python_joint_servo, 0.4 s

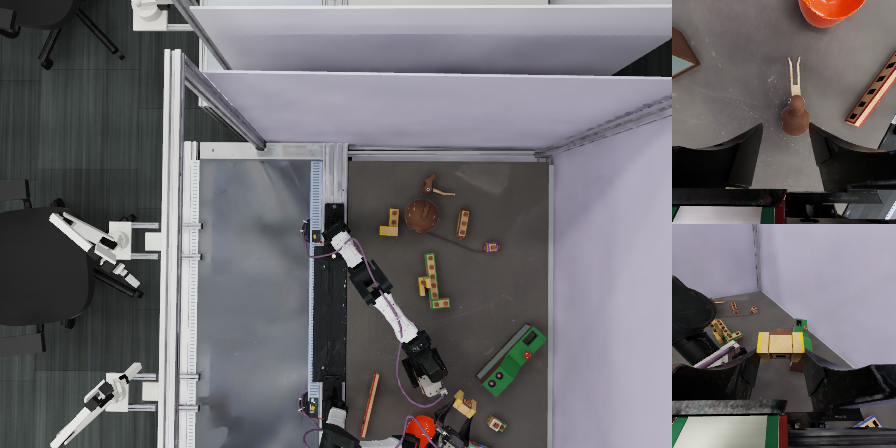R joints -13 86 50 45 -67 1, 405 -237 265, 58 82 4, 81 -58 10, 63. L joints -54 125 102 -28 13 10, 305 -154 86, 19 -64 -75, -93 -36 7, 71. Camera 56 289 2009, -3 2 -100, 100 1 -3
right.servo_j([-0.220, 1.500, 0.870, 0.784, -1.171, 0.026])
right.gripper.move(0.063)
left.servo_j([-0.938, 2.174, 1.779, -0.484, 0.222, 0.167])
left.gripper.move(0.071)

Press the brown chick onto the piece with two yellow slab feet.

right.servo_j([-0.247, 1.459, 0.773, 0.883, -1.175, 0.012])
right.gripper.move(0.022)
left.servo_j([-0.987, 2.235, 1.862, -0.640, 0.119, 0.133])
